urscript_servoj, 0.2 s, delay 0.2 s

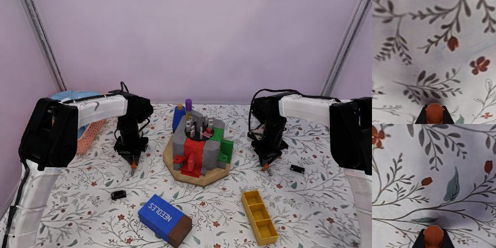R joints 22 131 103 -65 -1 -1, 395 -249 19, -3 -1 -100, 36 -93 -1, 18. L joints -25 137 113 -72 2 -24, 392 205 18, -9 1 -100, -5 -100 0, 18. Camera -171 12 679, 76 2 -65, 2 -100 0
servoj([0.3874, 2.2948, 1.7990, -1.1414, -0.0142, -0.0127]) # right
rq_move(208) # right
servoj([-0.4399, 2.3918, 1.9659, -1.2491, 0.0264, -0.4131]) # left
rq_move(208) # left

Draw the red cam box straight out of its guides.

servoj([0.3859, 2.2829, 1.8762, -1.3008, -0.0097, -0.0144]) # right
rq_move(155) # right
servoj([-0.4528, 2.3650, 2.0542, -1.3214, -0.0275, -0.4218]) # left
rq_move(156) # left
